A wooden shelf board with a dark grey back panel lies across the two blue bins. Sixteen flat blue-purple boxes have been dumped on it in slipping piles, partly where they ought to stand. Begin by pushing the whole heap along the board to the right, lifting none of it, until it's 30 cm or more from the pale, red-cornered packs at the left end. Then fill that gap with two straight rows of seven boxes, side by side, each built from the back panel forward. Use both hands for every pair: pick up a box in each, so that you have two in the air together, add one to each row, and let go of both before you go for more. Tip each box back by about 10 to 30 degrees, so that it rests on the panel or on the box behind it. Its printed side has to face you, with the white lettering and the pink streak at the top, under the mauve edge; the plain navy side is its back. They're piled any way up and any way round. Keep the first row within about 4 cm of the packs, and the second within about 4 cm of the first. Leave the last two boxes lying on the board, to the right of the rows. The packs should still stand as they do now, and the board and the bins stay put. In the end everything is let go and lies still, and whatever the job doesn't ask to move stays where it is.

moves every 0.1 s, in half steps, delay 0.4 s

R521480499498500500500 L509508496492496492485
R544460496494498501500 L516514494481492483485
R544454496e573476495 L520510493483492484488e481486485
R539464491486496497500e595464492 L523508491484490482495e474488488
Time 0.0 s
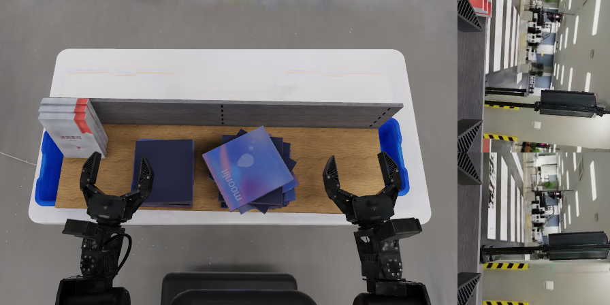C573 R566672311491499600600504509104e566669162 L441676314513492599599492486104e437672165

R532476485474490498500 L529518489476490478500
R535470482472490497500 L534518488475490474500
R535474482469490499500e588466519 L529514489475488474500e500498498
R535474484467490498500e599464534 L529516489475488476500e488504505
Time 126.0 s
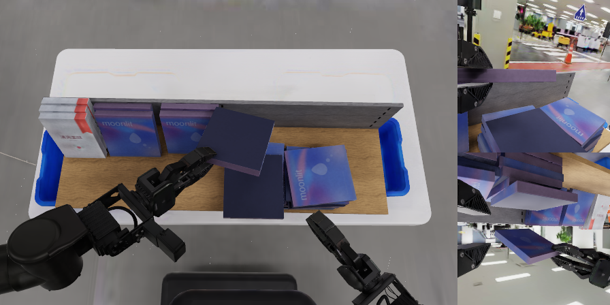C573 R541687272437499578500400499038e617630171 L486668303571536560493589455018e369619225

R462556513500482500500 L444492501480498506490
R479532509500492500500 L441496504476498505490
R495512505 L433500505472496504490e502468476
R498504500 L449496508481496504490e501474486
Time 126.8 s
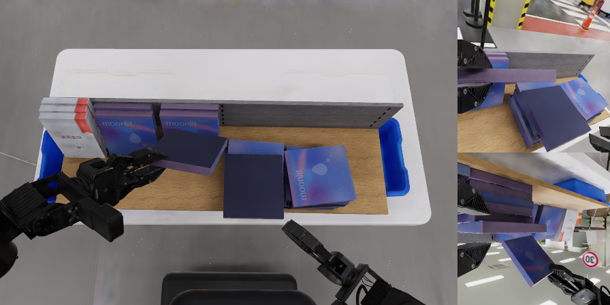C573 R531700271426499567501400499038e616642178 L461668301565561546490566425018e367607208

L441506504470498503490
L455502510481496504490
L457508515478496505490
L452518513468496505490
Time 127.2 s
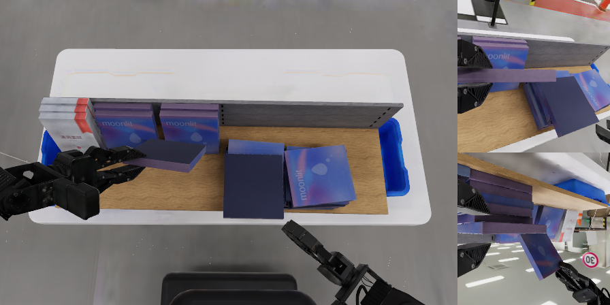C573 R531701271426499567501400499038e616642178 L449670301561572533490549413018e367606208

L446526528466494506490
L454532530465494508490
L464534530466494506490
L471528526472496504490
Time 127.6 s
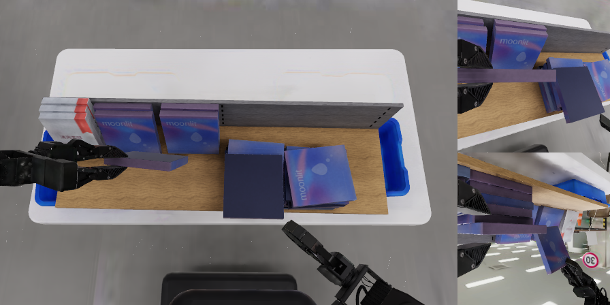C573 R531701270426499567501400500038e616642178 L438674303557580519491529405018e367609215

L476524521479496503490
L487512513489498502490
L493510513491498502490
L491512510489500502490
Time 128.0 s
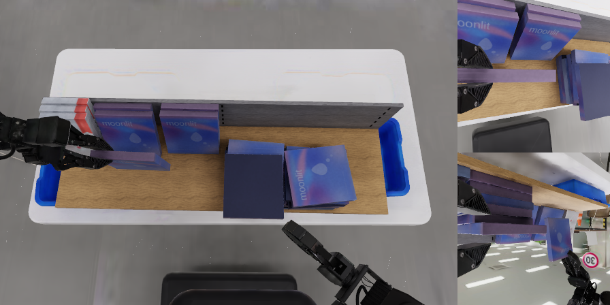C573 R531701270426499568501400500038e616642178 L431680308553585503494508400018e368614225

L493510511489500502490
L492508508491500502490
L496508507492500500490
L494510507492500500490
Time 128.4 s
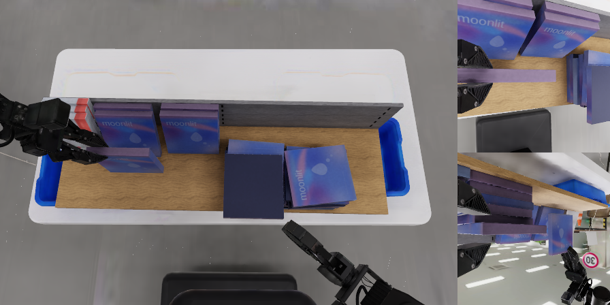C573 R531701270426499568501400500038e616642178 L428683310551586496496498400018e370617231

L494510507492500500490
L496508507494500501490
L499504504
hold
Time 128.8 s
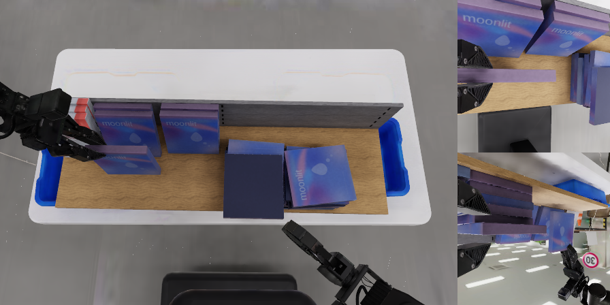C573 R531701270426499568501400500038e616642178 L425685311550586491497492400018e371619235

hold
hold
hold
hold
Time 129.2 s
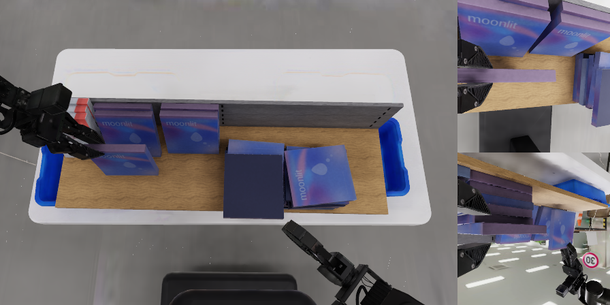C573 R531701270426499568501400500038e616643178 L424686312550586489497489401018e372620238

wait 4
R487500511
R474500523
R471494526
R474494523
R479494520
R487494511
R489496510
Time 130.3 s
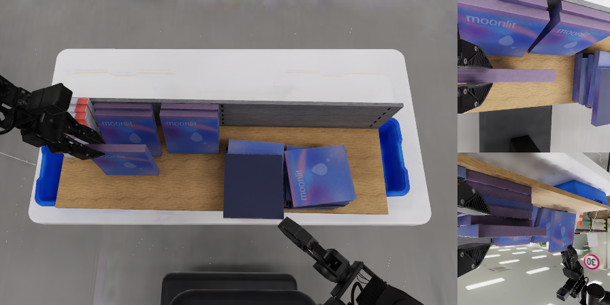C573 R527702274426500568500400500038e615646179 L425686312550586489497489401018e372620238

R487498509
R487496511
R489498512
R489498512
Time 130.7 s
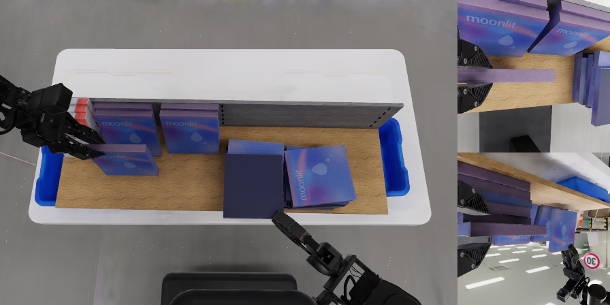C573 R524701276426500568500400500038e613649180 L425686312550586489497489401018e372620238

R490498508
R495496505
R498496501
hold
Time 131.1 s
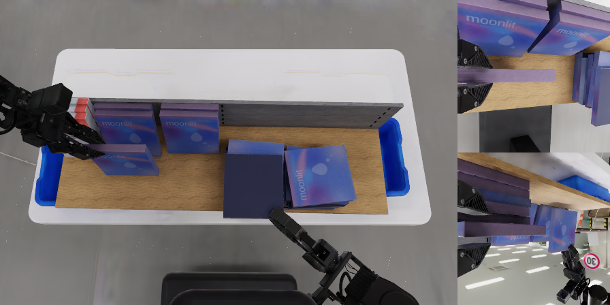C573 R523701278426500568500400500038e612651180 L425686312550586489497489401018e372620238

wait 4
R500498502500500500462
R500500502500500500462
R500500500502500500471
R502500500500500500482
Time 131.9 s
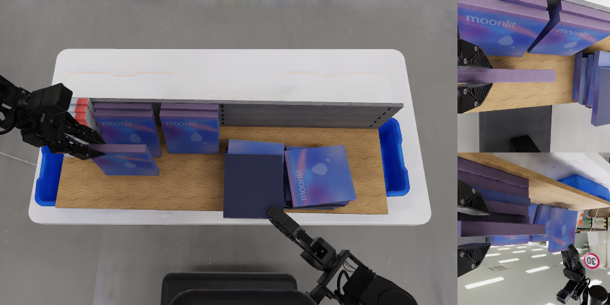C573 R522701279426500568501400500033e611652180 L425686312550586489497489401018e372620238

R500500500500502500482
R500500500500500500482
hold
hold
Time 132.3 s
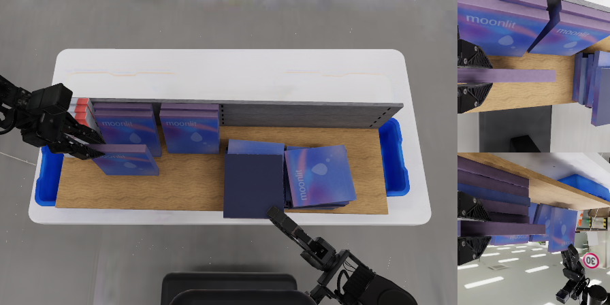C573 R522701279426499568501400500018e611652180 L425686312550586489497489401018e372620238

hold
hold
R493472502498500500490
R488442505494498501490
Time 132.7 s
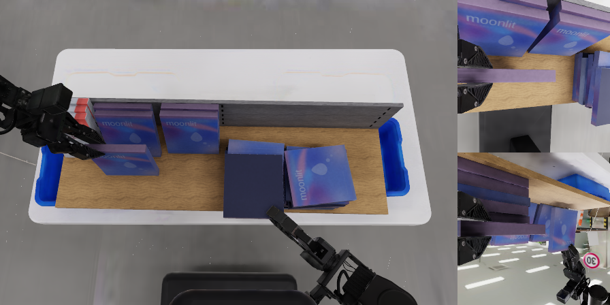C573 R522701279426499568501400500018e612651180 L425686312550586489497489401018e372620238

R469428511485494505490
R453434516476490507490
R438432518471488510490
R432430525471486511490
R428430524469486511490
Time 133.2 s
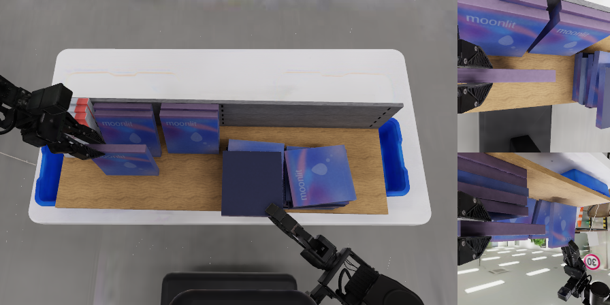C573 R518692280425506566502401510018e614649183 L425686312550586489497489401018e372620238

R428430526469486511490
R432432527469488511490
R438438528469490509490
R444448528468492507490
